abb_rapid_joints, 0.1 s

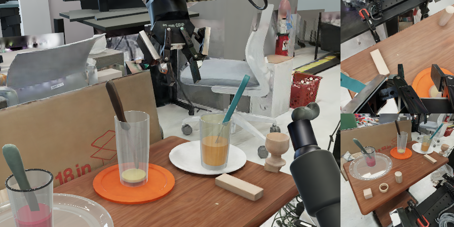R joints -15 59 3 -39 6 62 16, 606 -104 208, -56 28 -78, 45 89 0, 44. Camera 72 489 434, 65 -68 -35, -72 -69 0
MoveAbsJ [-15.2,58.9,3.4,-39.2,6.1,61.5,16.2], vmax, fine, tool0;
g_MoveTo 44.4;

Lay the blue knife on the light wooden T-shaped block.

MoveAbsJ [-13.8,58.7,2.5,-39.6,0.3,61.5,6.0], vmax, fine, tool0;
g_MoveTo 44.3;
